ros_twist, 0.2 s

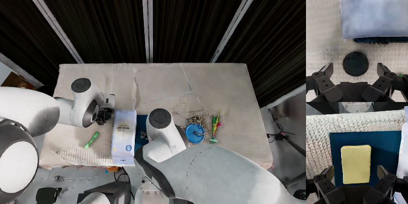R 329 -6 73, 0 1 -100, -2 100 1, 85. L 448 278 28, 0 0 -100, -100 -5 0, 85. Camera 185 6 879, 38 2 -93, 6 -100 1

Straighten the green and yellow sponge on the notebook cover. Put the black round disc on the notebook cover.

right_twist: {linear: {x: -0.012, y: 0.008, z: -0.063}, angular: {x: 0.04, y: 0.02, z: 0.11}}
right_gripper: {position: 0.085}
left_twist: {linear: {x: -0.005, y: 0.013, z: -0.030}, angular: {x: 0.00, y: -0.02, z: 0.00}}
left_gripper: {position: 0.085}
